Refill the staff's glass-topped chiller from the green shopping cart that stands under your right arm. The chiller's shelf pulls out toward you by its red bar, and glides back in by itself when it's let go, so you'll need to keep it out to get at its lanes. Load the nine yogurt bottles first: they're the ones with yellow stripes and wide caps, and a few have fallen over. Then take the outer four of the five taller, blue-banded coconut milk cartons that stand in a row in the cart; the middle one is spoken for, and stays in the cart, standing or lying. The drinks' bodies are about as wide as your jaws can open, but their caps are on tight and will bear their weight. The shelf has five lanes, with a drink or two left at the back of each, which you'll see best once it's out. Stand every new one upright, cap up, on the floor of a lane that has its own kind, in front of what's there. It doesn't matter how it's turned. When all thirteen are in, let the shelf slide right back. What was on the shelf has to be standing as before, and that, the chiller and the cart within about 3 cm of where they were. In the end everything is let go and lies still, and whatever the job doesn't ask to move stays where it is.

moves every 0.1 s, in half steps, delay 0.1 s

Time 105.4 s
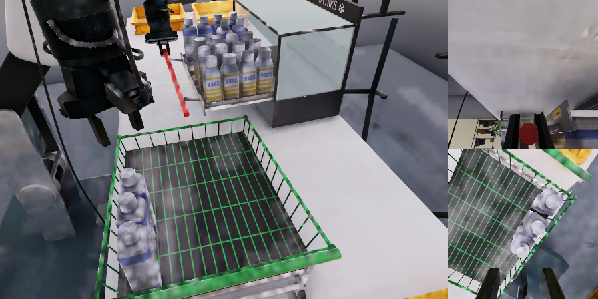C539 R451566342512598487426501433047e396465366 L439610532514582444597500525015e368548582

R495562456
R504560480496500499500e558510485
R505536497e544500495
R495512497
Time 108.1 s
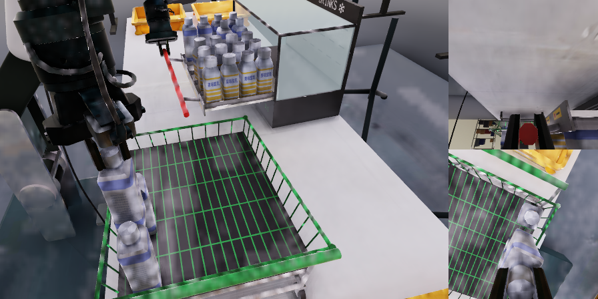C539 R451565332511598485418500443026e402463367 L439610532514582444597500525015e368548582

R513388517498486500490
R523422556500468500490
R533448586498450498490
R536478613498440500490
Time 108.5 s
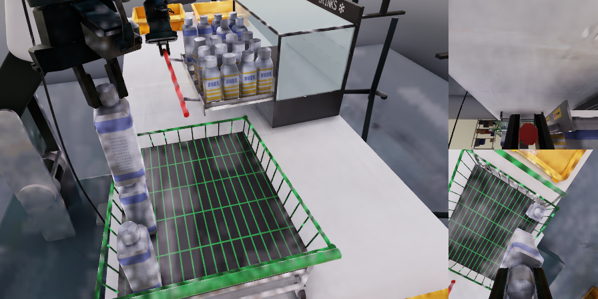C539 R455546341513598487430500429026e393458373 L439610532514582444597500525015e368548582

R538492616498436500490
R538500622500434502490
R539502620498436502490
R540508623500436500490
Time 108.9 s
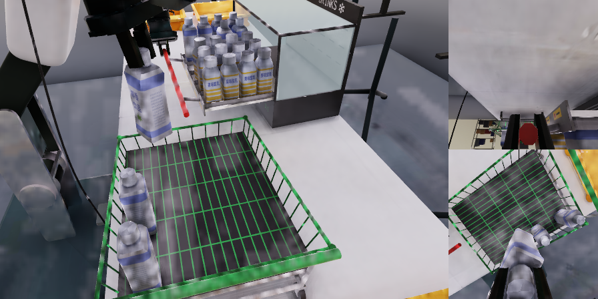C539 R462544365517598494469500405026e392458374 L439610532514582444597500525015e368548582

R540512623504436499490
R542518623508438502490
R543524621509440504490
R541530621511442504490
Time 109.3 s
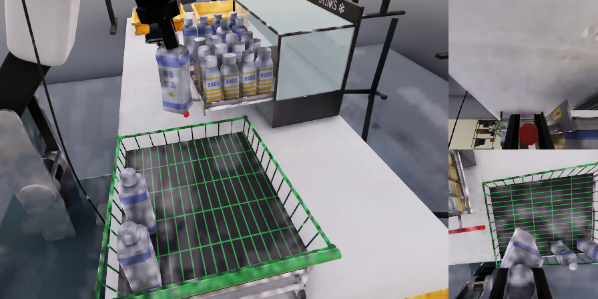C539 R470547390516598507514504401026e404463368 L439610532514582444597500525015e368548582

R541532621511444506490
R534532623511444506490
R525532628511442506490
R505530627509438504490
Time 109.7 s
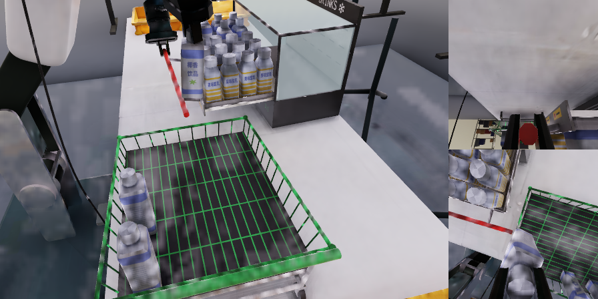C539 R477554415505598519553513416026e427476362 L439610532514582444597500525015e368548582

R490528629508436502490
R474526627506436499490
R464524627505438497490
R458522626503436496490
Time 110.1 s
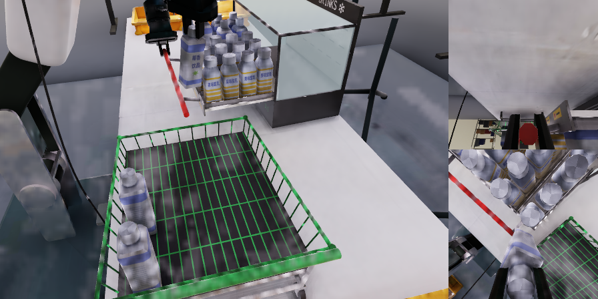C539 R474560441494597523584517449026e452499368 L439610532514582444597500525015e368548582

R456520626503436496490e594588611
R460518627502436492490e580574627
R459516628502436492490
R462510627502438488490
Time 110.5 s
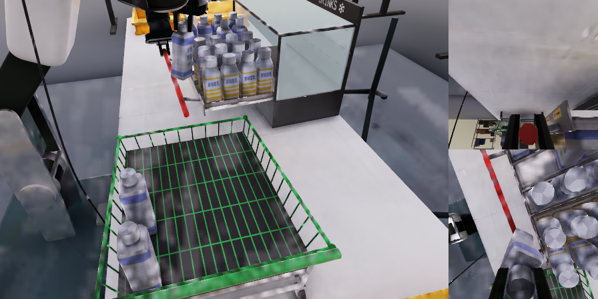C539 R466564463488597519598515488026e468514387 L439610532514582444597500525015e368548582

R464508625503438486490
R469506620503442484490
R475508613503446484490
R511508588504458491490
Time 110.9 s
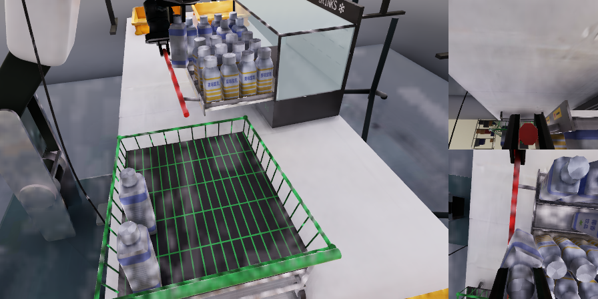C539 R459566488489598515594506533026e476518416 L439610532514582444597500525015e368548582

R546508566505470497490e498486551
R586510550504480499490e498486532
R604512542504484501490
R590512529502490500490
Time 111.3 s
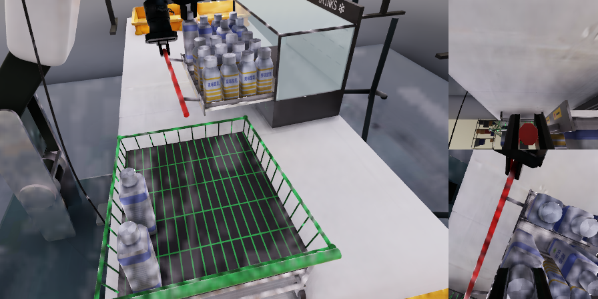C539 R470569504488598515580501560026e476516430 L439610532514582444597500525015e368548582

R565508523502494500490
R532502515
R511500506
hold
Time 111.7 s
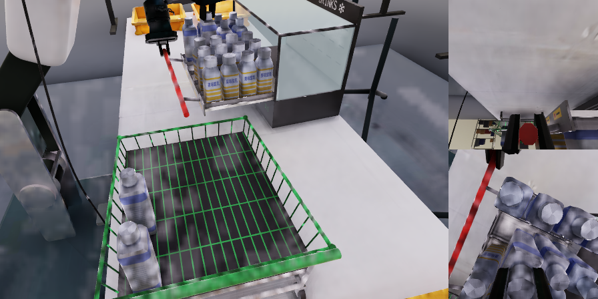C539 R481570507486598516577501563026e475516435 L439610532514582444597500525015e368548582

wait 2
R504518503
R505538503
R502544500
R500536498
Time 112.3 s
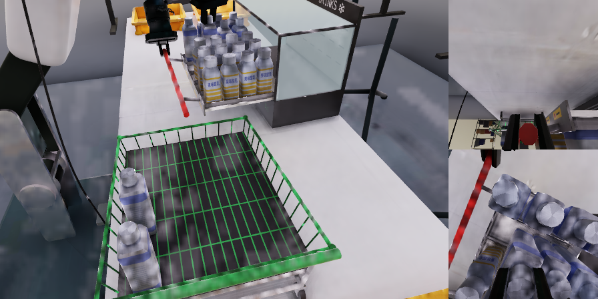C539 R481574508487598516578500563026e475517435 L439610532514582444597500525015e368548582

R500522500
R500514498
R500506500500498500514
R500504500500498500510
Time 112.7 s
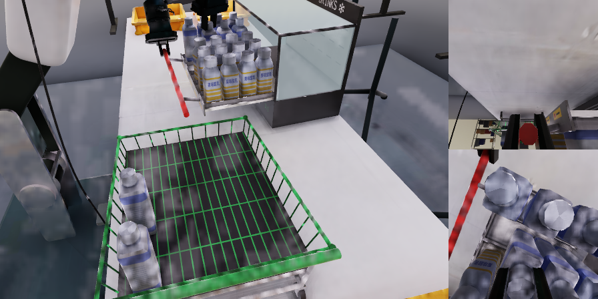C539 R482578508487598516578500563027e474520435 L439610532514582444597500525015e368548582

R500502500500500500508
hold
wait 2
R502476490500502500500
R505450485500506500500
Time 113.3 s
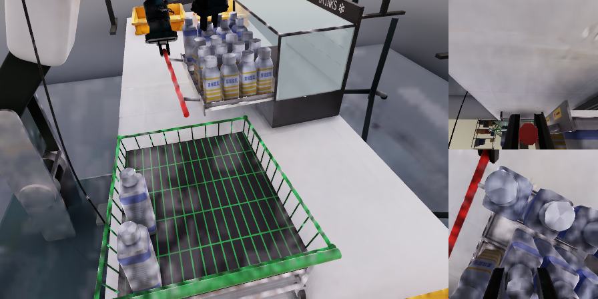C539 R481578508487598516577500563035e475519434 L439610532514582444597500525015e368548582

R513444446500524498500
R516454409500540498500
R519476377500550500500
R519488369500556500500
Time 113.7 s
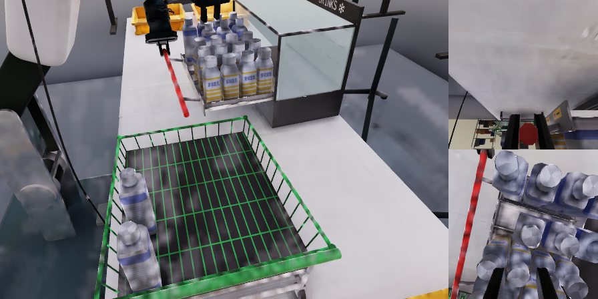C539 R484568494491598519589500545035e476515420 L439610532514582444597500525015e368548582

R517496365500560500506
R517496365500560500506
R517496365500558500506
R517496365500558500500
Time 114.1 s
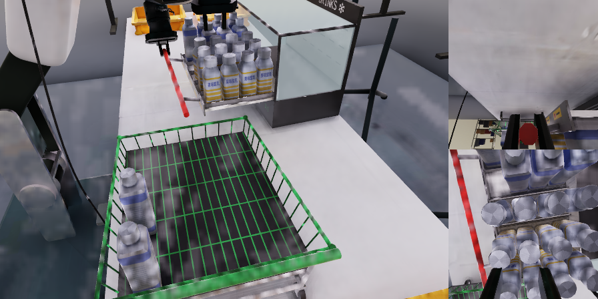C539 R488567467500598521600500503041e471512392 L439610532514582444597500525015e368548582

R516496362498560500500e428476391
R514496362498560502500e420468402
R506498362498560502505
R498498361498560502505
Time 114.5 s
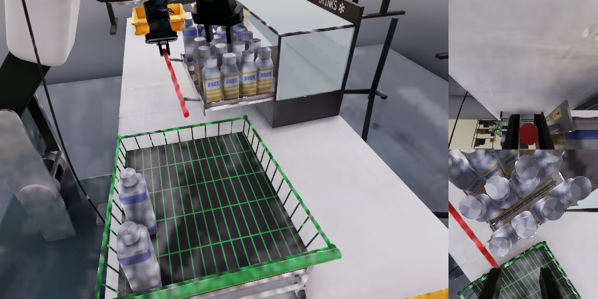C539 R491566439508598519592500460044e456505371 L439610532514582444597500525015e368548582

R486502360496556501500
R479504361493556503500
R469506363493554505500
R461510363494552507500
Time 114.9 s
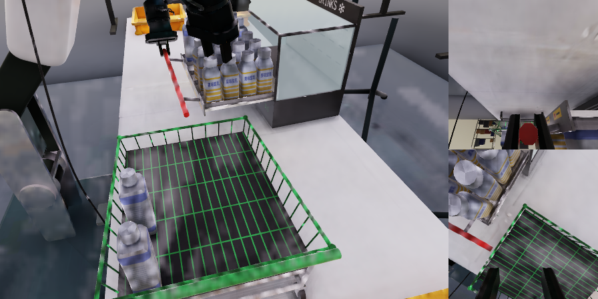C539 R489566412514598513568500426047e436485361 L439610532514582444597500525015e368548582

R452512364494552507500
R450510363494552507500
R450510365494552507500
R452510366496554507500e467462520
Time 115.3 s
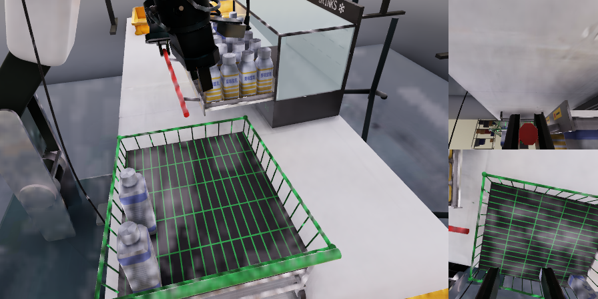C539 R480568385513599506536501407047e422468365 L439610532514582444597500525015e368548582

R451510368498552508500e477476514
R452510366496552507500
R451508370498552508500
R451508370498552508500
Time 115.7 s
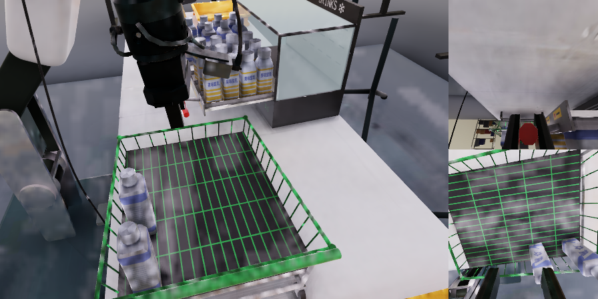C539 R471570362510600501504501400047e418464367 L439610532514582444597500525015e368548582

R451508370500552508500
R452510374503550507500
R455516379501548506500
R455522383501548506500
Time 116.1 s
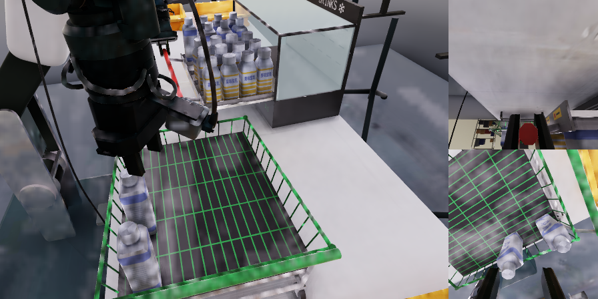C539 R461571332504600499463501407047e418469363 L439610532514582444597500525015e368548582

R469534420503534505500
R481544453503520505500
R493532484502508502500
R495510495
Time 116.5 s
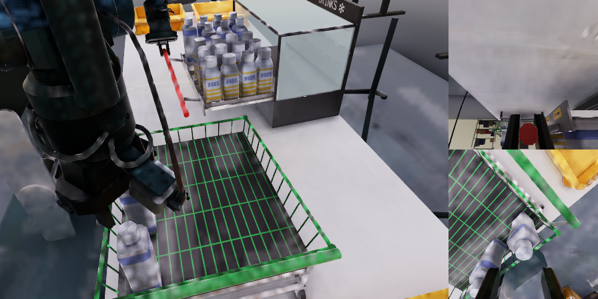C539 R455578318501600500444501417047e422477359 L439610532514582444597500525015e368548582

hold
hold
hold
R498506500496510497500
R498514500493520493500
